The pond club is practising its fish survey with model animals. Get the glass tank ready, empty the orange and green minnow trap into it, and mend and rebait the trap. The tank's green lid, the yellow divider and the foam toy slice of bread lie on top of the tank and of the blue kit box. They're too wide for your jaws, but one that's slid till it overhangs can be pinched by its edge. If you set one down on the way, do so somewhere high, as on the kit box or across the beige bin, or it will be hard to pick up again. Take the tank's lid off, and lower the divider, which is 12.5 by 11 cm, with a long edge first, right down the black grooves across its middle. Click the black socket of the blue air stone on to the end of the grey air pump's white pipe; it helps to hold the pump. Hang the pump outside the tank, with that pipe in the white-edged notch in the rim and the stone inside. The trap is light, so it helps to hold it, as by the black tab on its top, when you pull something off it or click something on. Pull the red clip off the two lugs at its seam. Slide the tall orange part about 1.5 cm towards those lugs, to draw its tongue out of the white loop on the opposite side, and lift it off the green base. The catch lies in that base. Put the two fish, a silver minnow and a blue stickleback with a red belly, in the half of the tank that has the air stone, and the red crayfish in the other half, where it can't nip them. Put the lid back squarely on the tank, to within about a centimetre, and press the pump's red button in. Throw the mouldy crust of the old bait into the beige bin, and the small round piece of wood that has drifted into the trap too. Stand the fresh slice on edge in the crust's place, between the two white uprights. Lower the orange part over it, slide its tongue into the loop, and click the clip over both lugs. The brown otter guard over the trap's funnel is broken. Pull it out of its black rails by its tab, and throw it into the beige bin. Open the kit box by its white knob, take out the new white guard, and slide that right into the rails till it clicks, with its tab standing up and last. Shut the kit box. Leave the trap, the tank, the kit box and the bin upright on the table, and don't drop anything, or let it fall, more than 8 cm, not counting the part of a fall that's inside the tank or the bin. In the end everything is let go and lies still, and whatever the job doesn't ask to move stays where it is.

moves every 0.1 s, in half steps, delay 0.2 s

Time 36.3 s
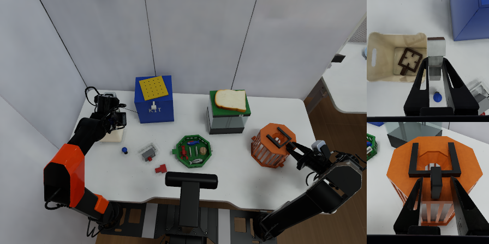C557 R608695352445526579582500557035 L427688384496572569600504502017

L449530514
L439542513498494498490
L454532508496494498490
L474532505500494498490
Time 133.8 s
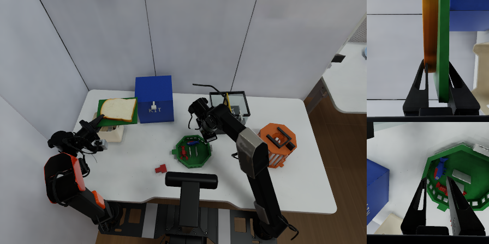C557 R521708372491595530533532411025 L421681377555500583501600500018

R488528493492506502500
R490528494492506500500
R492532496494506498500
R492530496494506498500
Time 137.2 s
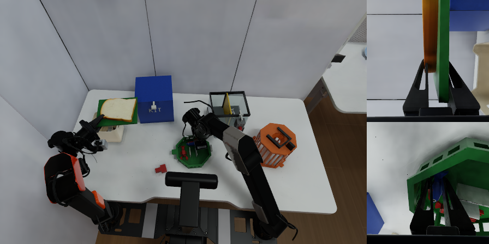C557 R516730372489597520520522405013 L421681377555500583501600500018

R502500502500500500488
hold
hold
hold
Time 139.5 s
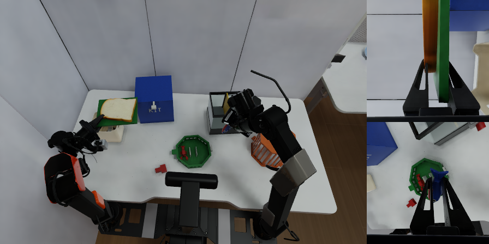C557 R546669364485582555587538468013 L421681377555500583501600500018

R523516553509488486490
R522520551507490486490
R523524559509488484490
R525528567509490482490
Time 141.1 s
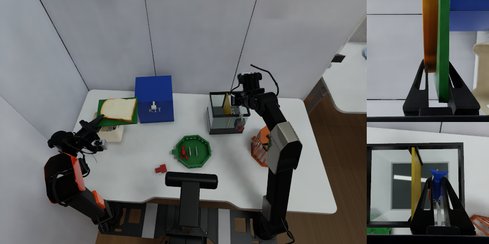C557 R561685405496572569600501504013 L421681377555500583501600500018

R502536510
R500528504
R500518502
R498512502
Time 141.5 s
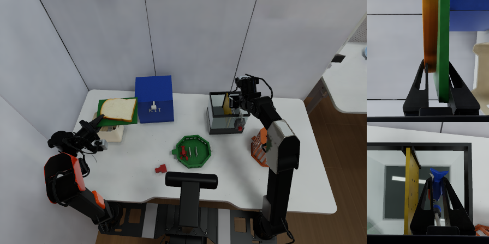C557 R562694409497572570600500505012 L421681377555500583501600500018

R498510502
R498508502
R498510502
R498512502
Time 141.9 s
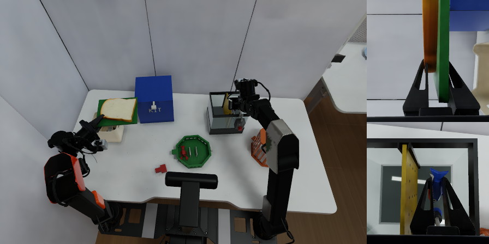C557 R562697409497571570600500505012 L421681377555500583501600500018

R500510502
R500502500500500500518
R498498500500500500518
R498496500500500500513
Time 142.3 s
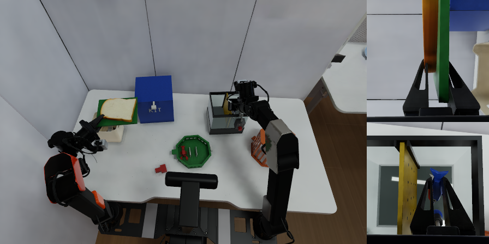C557 R562699410497571570600500505014 L421681377555500583501600500018

hold
R498498498
R498496498
R498496498
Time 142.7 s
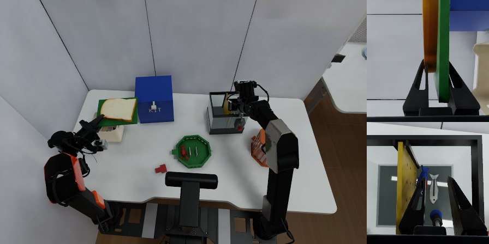C557 R562699410497571570600500505028 L421681377555500583501600500018

hold
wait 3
R499452484
R498406466
R478412455502500502500
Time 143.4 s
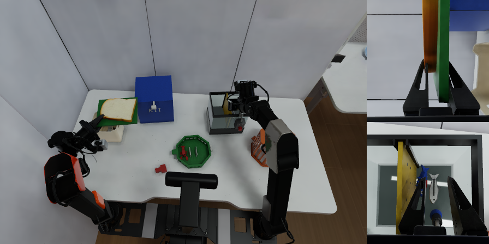C557 R562698409497573569600499505028 L421681377555500583501600500018

R459444448500500502500
R449480440494498500500
R449502442490498500500
R449506440490498500500
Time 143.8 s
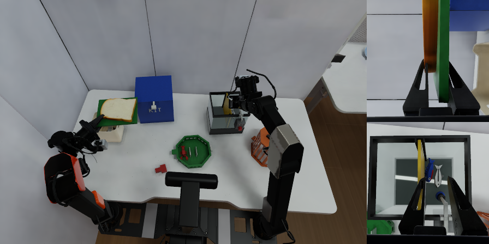C557 R558684400497573569600500504028 L421681377555500583501600500018

R449504438490498500500
R466502460494498500500
R462504462494496500500
R454508456490498502500
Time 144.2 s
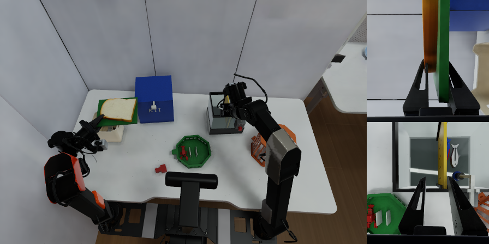C557 R547686389495577563600501506028 L421681377555500583501600500018

R441510445488496503500
R462504468
R463512472494498502500
R454522466490500504500
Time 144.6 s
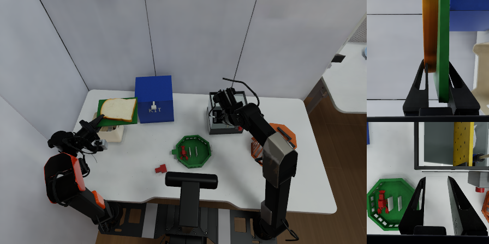C557 R540687381494581559600503506028 L421681377555500583501600500018

R438532457486494503500
R457526470488494501500
R457530476488496503500
R449534474486498505500
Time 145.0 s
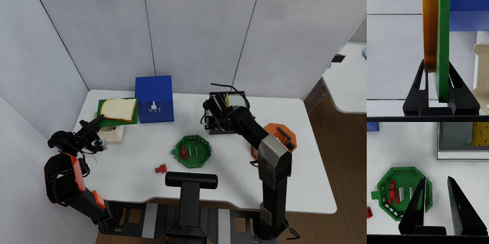C557 R530691374492585552600505508028 L421681377555500583501600500018

R438542469484496505500
R459530480490496502500
R459532484490496502500
R449538482488498505500
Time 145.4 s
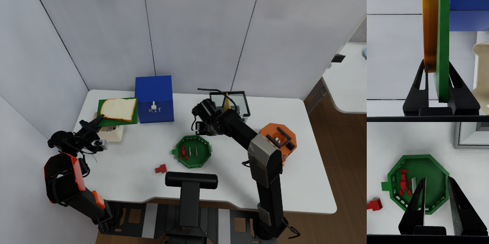C557 R522697370489588546599509508028 L421681377555500583501600500018

R439546479486496507500
R459538486488496503500
R461534488490496502500
R451538484488498507500
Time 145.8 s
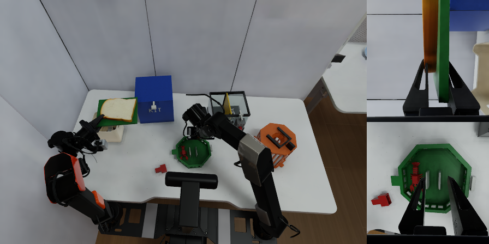C557 R513705366485591537599513509028 L421681377555500583501600500018

R447540481486496507500
R459538486490496502500
R476534491490498498500
R484532493490500496500
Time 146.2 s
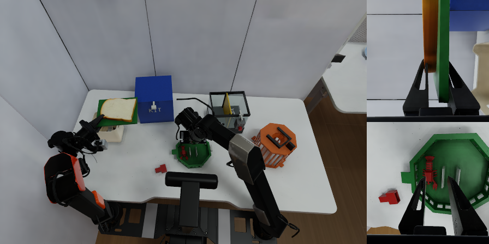C557 R506710364481593531598517509028 L421681377555500583501600500018

R490530494492500494500
R490528494492500494500
R492522494492500496500
R492518496494500496500
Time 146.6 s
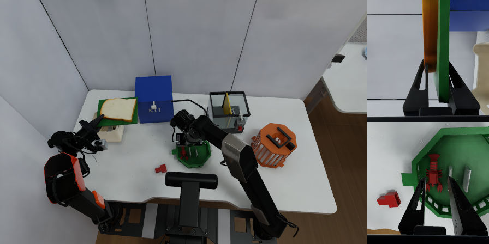C557 R503717363484596525599514508028 L421681377555500583501600500018

R494516496
R492516496496500498500
R494516496494500496500
R494514498
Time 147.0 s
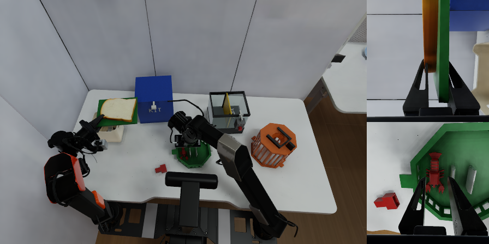C557 R502719362486597522599513508028 L421681377555500583501600500018

R496510498
R496502496
R498500498
hold
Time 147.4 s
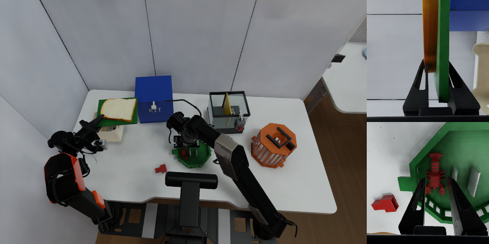C557 R501721362488597520599511508028 L421681377555500583501600500018

hold
R500502504501498512500
R502504510499498522500
R508514510499500516500
R508524510500502506500
R500526504
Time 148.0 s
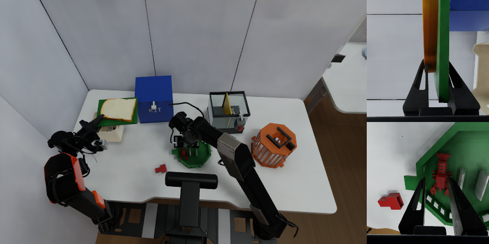C557 R500721363478596519597521509028 L421681377555500583501600500018

R498524500
R496518500
R498518500
R496518500
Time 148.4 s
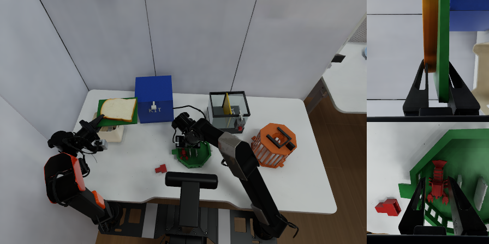C557 R500725364476595520597523508028 L421681377555500583501600500018

R496518500
R496520500
R498514498500500498472
R500508500500500498472
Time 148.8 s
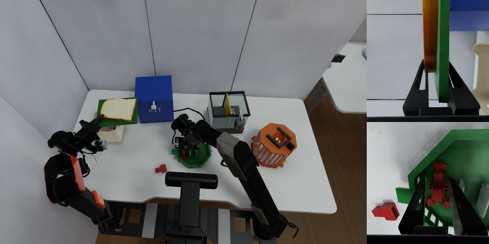C557 R500728364476595520597523509028 L421681377555500583501600500018

R498502500500500500485
R500502500500500500488
R500502500500500500488
R500502500500500500488
